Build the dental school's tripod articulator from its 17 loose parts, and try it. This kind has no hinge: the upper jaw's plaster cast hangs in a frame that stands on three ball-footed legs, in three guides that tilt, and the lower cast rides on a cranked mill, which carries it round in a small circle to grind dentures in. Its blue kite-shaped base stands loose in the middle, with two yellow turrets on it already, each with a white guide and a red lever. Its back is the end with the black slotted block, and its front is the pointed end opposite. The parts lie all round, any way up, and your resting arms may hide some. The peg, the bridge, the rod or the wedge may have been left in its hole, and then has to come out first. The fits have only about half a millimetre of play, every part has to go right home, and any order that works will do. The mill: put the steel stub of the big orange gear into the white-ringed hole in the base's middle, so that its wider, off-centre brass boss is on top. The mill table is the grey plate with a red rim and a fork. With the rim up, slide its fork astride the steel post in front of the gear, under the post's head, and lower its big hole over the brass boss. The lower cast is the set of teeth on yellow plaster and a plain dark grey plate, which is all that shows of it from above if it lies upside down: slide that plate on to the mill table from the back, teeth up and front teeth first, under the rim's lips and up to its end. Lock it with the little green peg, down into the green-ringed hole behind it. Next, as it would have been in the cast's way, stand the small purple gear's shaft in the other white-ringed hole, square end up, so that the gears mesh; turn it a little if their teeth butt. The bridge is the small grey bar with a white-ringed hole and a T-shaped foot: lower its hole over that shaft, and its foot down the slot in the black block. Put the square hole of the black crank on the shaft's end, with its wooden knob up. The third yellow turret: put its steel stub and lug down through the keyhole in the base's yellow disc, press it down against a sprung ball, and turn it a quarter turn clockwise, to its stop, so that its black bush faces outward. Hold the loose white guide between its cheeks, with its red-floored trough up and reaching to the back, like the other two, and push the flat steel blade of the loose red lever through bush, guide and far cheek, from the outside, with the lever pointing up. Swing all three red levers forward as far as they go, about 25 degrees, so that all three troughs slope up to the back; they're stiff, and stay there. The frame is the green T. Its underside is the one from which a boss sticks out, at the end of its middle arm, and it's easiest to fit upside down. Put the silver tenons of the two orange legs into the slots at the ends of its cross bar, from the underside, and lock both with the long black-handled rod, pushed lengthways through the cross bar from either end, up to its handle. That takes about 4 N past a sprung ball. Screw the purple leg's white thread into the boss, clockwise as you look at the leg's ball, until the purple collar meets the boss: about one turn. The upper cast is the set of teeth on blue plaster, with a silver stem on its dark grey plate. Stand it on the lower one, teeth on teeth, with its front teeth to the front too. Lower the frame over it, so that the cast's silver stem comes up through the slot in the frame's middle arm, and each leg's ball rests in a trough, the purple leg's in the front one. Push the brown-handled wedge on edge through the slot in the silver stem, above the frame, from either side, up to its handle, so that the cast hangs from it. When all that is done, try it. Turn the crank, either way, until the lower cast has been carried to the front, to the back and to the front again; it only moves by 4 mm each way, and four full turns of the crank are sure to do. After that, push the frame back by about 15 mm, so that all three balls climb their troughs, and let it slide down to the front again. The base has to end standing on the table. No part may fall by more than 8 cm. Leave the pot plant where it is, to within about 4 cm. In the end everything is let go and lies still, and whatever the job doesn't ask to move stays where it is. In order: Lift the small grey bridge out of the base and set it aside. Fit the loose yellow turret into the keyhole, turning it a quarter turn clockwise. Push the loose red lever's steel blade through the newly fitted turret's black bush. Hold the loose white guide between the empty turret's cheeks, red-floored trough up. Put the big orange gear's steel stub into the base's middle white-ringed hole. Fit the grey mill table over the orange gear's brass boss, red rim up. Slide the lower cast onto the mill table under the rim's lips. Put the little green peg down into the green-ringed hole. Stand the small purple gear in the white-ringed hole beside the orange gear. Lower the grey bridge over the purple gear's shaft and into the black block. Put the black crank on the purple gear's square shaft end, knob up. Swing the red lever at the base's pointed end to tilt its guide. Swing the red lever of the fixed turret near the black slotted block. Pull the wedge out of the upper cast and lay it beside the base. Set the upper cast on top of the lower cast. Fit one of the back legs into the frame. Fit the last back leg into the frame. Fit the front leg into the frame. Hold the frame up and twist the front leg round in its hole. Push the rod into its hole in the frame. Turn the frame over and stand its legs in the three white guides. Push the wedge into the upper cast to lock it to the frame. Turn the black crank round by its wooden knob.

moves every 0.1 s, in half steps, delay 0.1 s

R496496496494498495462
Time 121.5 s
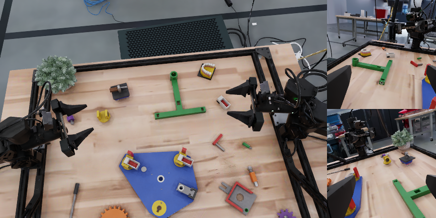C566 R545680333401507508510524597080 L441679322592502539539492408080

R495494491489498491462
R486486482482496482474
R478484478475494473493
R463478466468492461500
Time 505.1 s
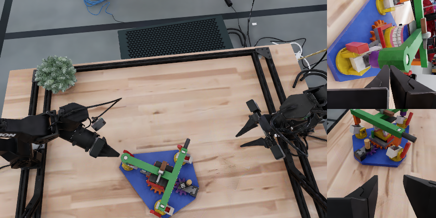C566 R552685302420555474469500595028 L461699297581549468535415461000

L494500503
hold
hold
hold
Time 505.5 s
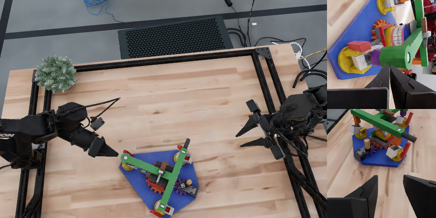C566 R552685302420555474469500595028 L460699297581549468535415461000

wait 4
L496496502
L492490503502500498500
L486484501512504497540
L482480496521508496540
L479478490535514495540
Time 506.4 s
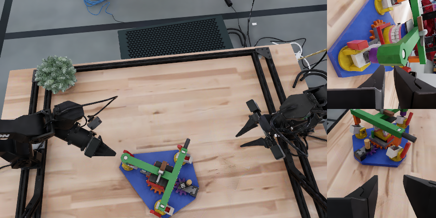C566 R552685302420555474469500595028 L458696297581549469533417456018

L478478484545518494540
L476478479555522492538
L474480481559524490525
L470480483559526490509
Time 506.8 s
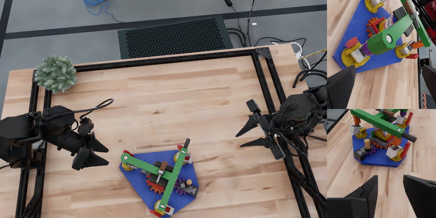C566 R552685302420555474469500595028 L453692293580555474522434428074

L467480485559526490500
L463480488559526490500
L460480494559526490500
L464482498551524491500
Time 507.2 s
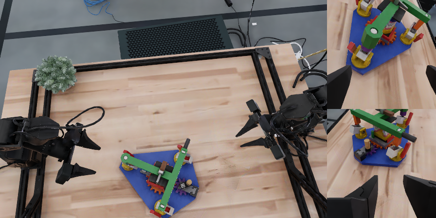C566 R552685302420555474469500595028 L446688290579558483502469405079

L470484501545520492500
L478488502531514495500
L484492500521510496500
L494496501510504499500
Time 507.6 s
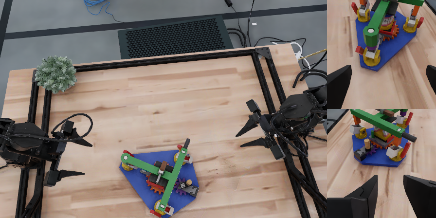C566 R552685302420555474469500595028 L440686290580559488488496401079

hold
hold
hold
hold
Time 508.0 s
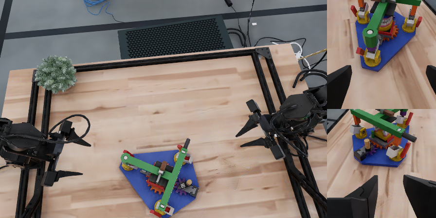C566 R552685302420555474469500595028 L440685290580558488486499401079

hold
hold
hold
hold
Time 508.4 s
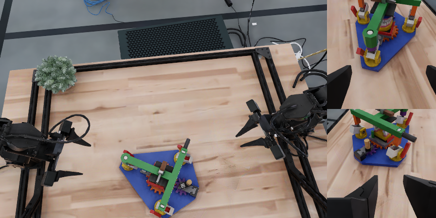C566 R552685302420555474469500595028 L440685290580558488486499401079

hold
hold
hold
hold
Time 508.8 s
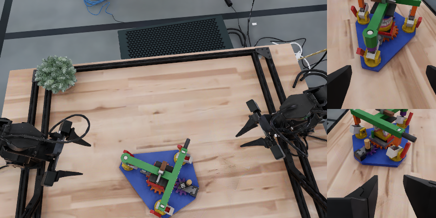C566 R552685302420555474469500595028 L440685290580558488486499401079

hold
hold
hold
hold
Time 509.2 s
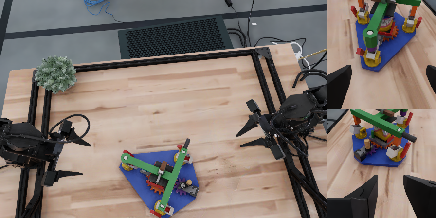C566 R552685302420555474469500595028 L440685290580558488486499401079

done
